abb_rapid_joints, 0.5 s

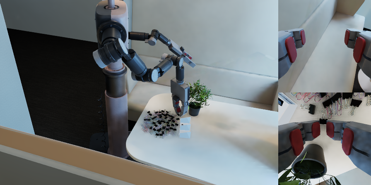R joints -60 110 -144 54 11 -82 25, 433 -155 15, 9 5 -100, -48 88 0, 18. L joints -89 -91 110 -93 23 46 -29, 626 414 101, 76 1 -65, 0 -100 -2, 105. Torso joints 154. Base. Camera 65 -1721 1276, 5 82 -56, 100 -6 0
T_ROB_R: MoveAbsJ [-60.4,110.1,-144.5,54.4,10.6,-82.4,25.4], vmax, fine, tool0;
T_ROB_R: g_MoveTo 17.8;
T_ROB_L: MoveAbsJ [-88.9,-91.5,109.6,-92.6,23.1,46.1,-29.1], vmax, fine, tool0;
T_ROB_L: g_MoveTo 105.3;
Set_torso [153.9];
Set_base [0.0,0.0,0.0];

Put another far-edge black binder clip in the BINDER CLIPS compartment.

T_ROB_R: MoveAbsJ [-58.7,109.7,-144.0,63.2,11.8,-91.6,26.3], vmax, fine, tool0;
T_ROB_R: g_MoveTo 17.4;
T_ROB_L: g_MoveTo 105.0;
